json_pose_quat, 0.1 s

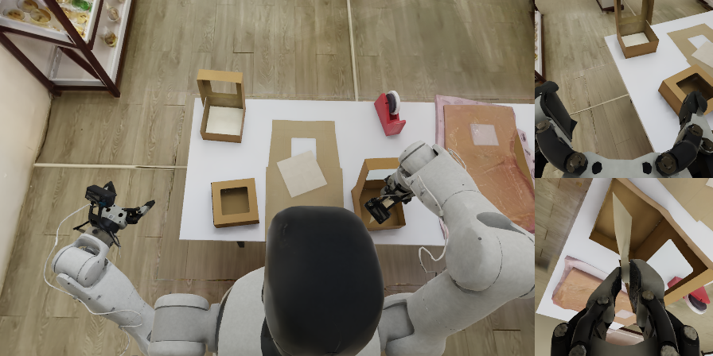R 352 -310 258, -2 -1 -100, 81 59 -2, 8. L 353 450 291, 89 -36 -29, -37 -93 1, 120. Camera 56 58 1252, 33 0 -94, 0 -100 0
{"right": {"position": [0.352, -0.310, 0.258], "rotation": [0.008, -0.454, -0.891, 0.009], "gripper": 0.008}, "left": {"position": [0.353, 0.450, 0.291], "rotation": [0.116, 0.789, -0.147, 0.585], "gripper": 0.120}}

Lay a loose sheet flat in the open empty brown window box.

{"right": {"position": [0.354, -0.317, 0.254], "rotation": [0.010, -0.457, -0.889, 0.010], "gripper": 0.004}}
